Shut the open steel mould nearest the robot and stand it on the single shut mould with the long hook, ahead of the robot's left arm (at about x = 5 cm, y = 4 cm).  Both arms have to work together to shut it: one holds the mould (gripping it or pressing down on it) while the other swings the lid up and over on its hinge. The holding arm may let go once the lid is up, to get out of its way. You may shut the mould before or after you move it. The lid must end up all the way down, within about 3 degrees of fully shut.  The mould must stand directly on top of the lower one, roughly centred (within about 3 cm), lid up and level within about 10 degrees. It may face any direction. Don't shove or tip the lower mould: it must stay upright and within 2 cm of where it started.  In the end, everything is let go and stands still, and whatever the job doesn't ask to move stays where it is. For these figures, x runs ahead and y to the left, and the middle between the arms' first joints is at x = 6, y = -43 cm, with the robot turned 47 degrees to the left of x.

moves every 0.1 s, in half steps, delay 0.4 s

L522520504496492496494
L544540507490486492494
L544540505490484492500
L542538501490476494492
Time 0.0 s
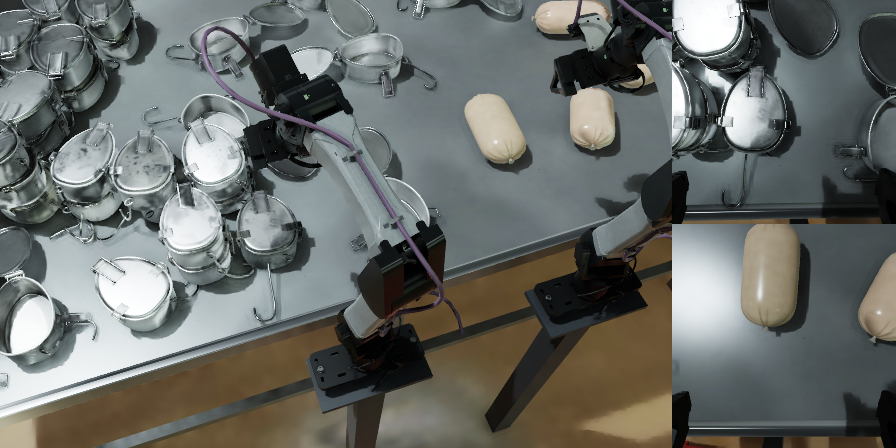C557 R607709462486589543595501530090 L478704422486586549595499530090

L540538501492470496492
L550548501490468494500
L552554501490464492492
L546554501490460492492
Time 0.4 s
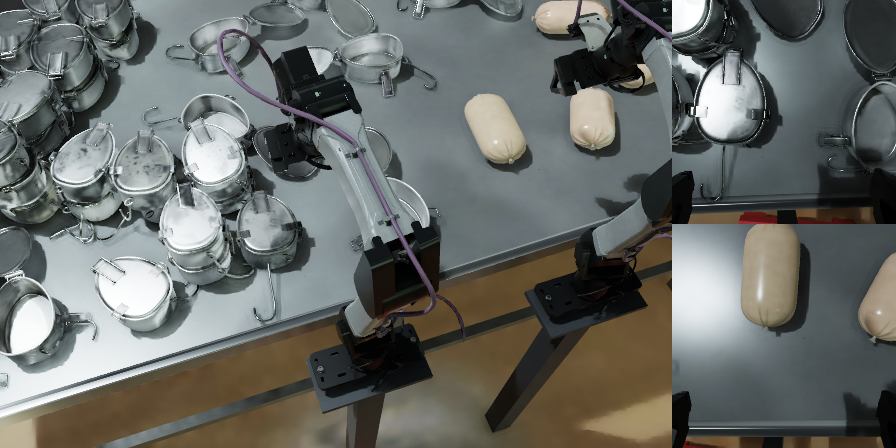C557 R607709462486589543595501530090 L486711424490590542595496531081

L544556501488460492500
L544562501486460492492
L542570501484460492492
L542572499484462492500
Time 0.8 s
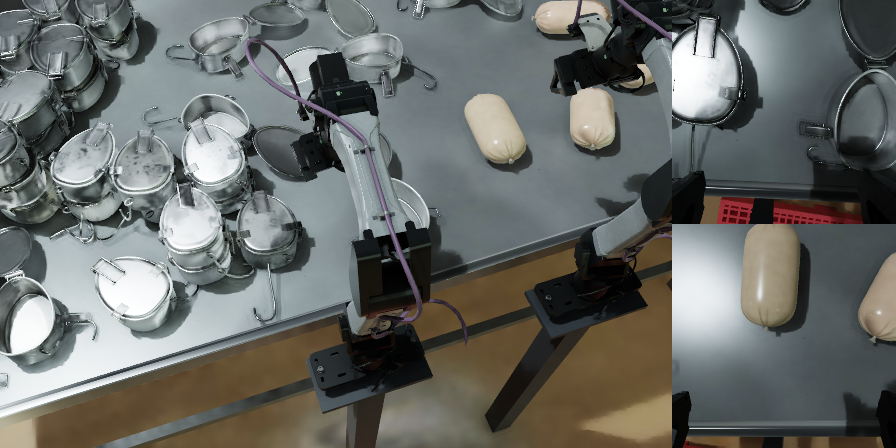C557 R607709462486589543595501530090 L497720424490593534591495541069

L540572499484462492491
L540572497486462492491
L540572497486462492500
L538576493484462492492
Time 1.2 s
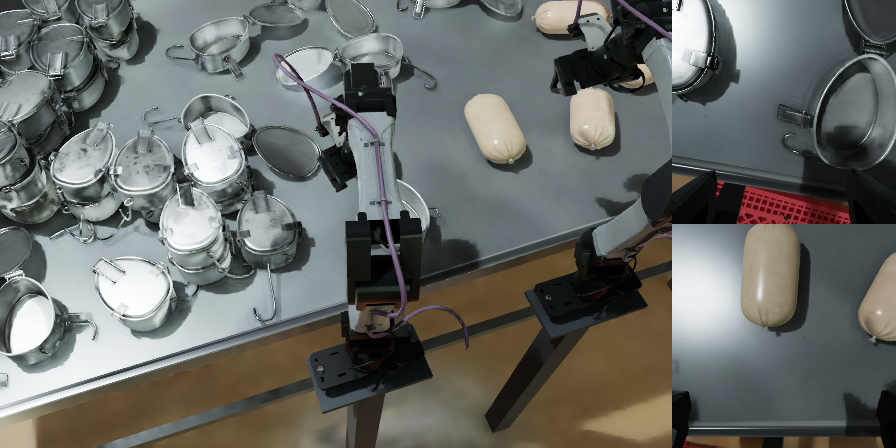C557 R607709462486589543595501530090 L506731425491597524585494553062

L538574493484464490492
L536572491484466490495
L528554491488472492500
L524544492490476492492
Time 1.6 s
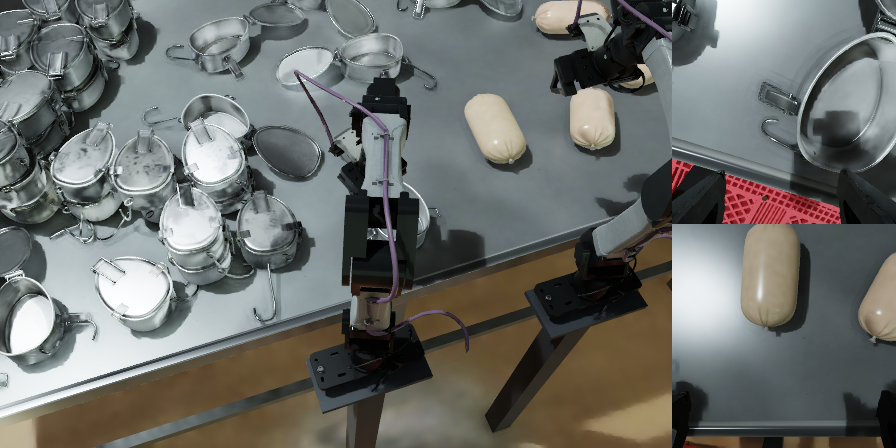C557 R607709462486589543595501530090 L512741425493598516577496564051

L518538492490480494493
L516538488488482494500
L514536486488486496500
L512530484488488496500
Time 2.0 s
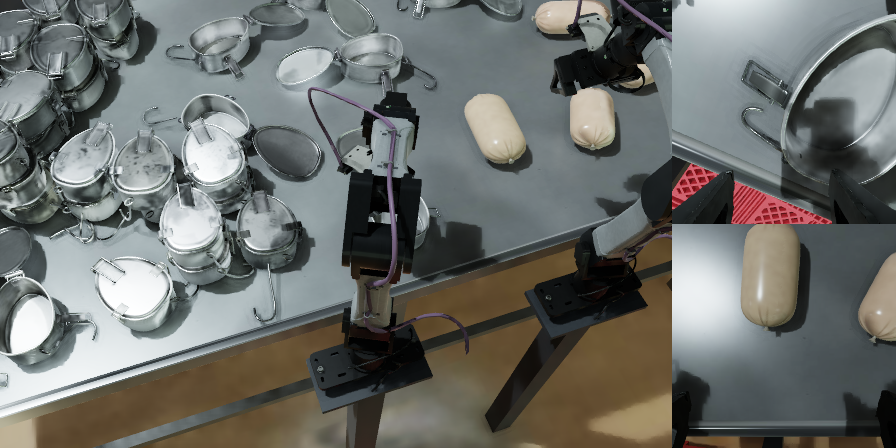C557 R607709462486589543595501530090 L518752425495599509568497573043

L512524484490490496500
L510522484490490498500
L508522482490492498500
L508524482488492498500
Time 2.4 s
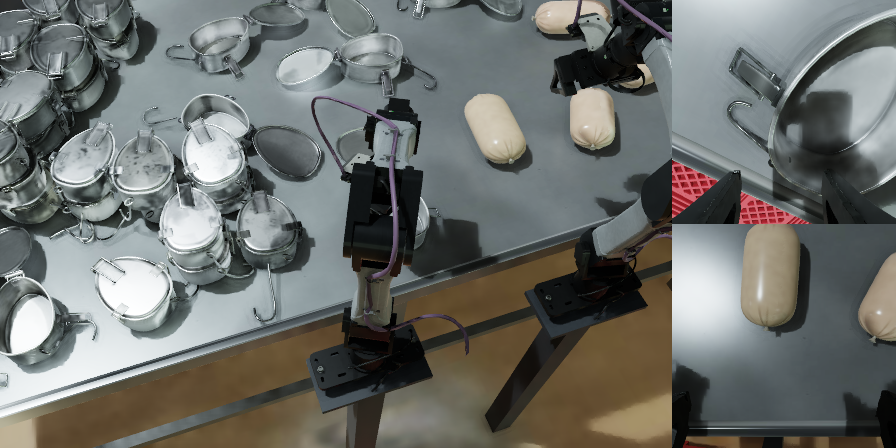C557 R607709462486589543595501530090 L520757425498600506562497578038

L506520482488492498500
L504514482490494500500
L502510482490496500500
L500508480490496502500
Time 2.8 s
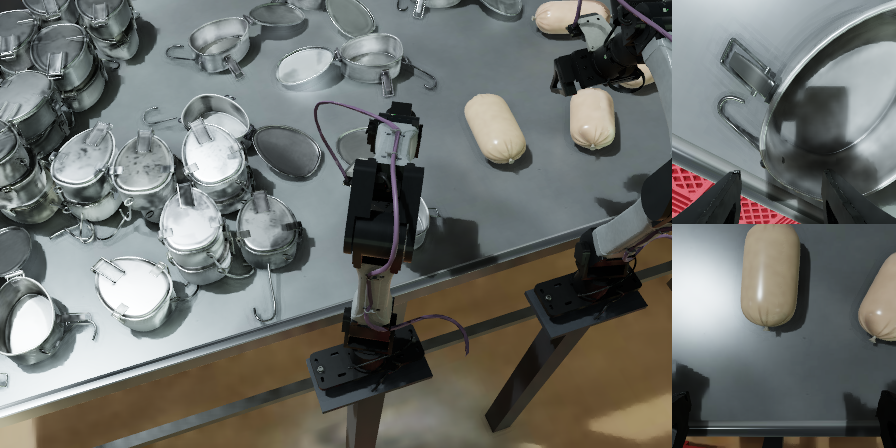C557 R607709462486589543595501530090 L522759425500600505560496580038

L498506480490498502500
L498506480490498502500
L498506480490498502500
L498504482492498502500
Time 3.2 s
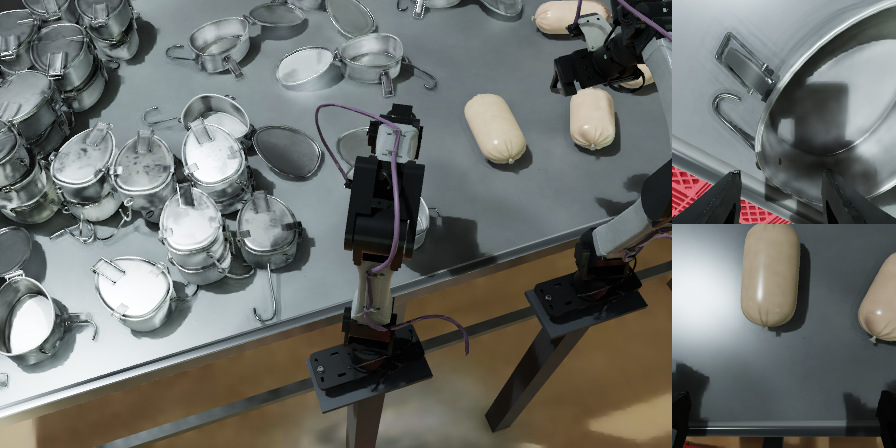C557 R607709462486589543595501530090 L522761425500600504559496581038

L498502486494498500500
L498500492
L498500496
hold
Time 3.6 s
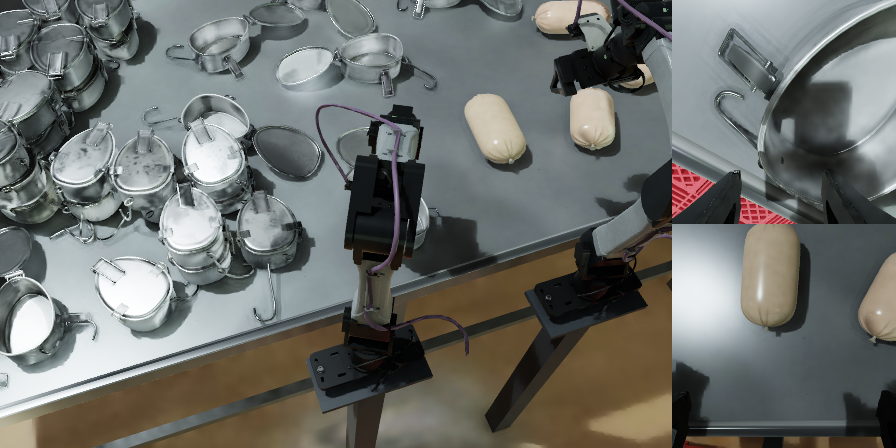C557 R607709462486589543595501530090 L523761424500600502558498582038

hold
hold
hold
L502528496
